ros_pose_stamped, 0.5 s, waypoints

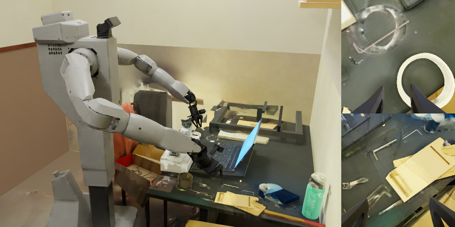R 695 -375 157, 48 39 -78, 63 -78 1, 74. L 614 418 68, 33 -39 -86, -76 -65 0, 31. Camera 608 -1698 933, -9 94 -34, 100 9 0
right_pose: {position: {x: 0.6951, y: -0.3751, z: 0.1573}, orientation: {x: -0.890, y: -0.318, z: -0.310, w: 0.107}}
right_gripper: {position: 0.0742}
left_pose: {position: {x: 0.6143, y: 0.4180, z: 0.0678}, orientation: {x: 0.875, y: -0.405, z: 0.240, w: 0.112}}
left_gripper: {position: 0.0314}

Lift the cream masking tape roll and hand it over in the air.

right_pose: {position: {x: 0.6951, y: -0.3749, z: 0.1573}, orientation: {x: -0.890, y: -0.317, z: -0.309, w: 0.108}}
right_gripper: {position: 0.0748}
left_pose: {position: {x: 0.6160, y: 0.4074, z: 0.0195}, orientation: {x: 0.875, y: -0.406, z: 0.239, w: 0.113}}
left_gripper: {position: 0.0322}
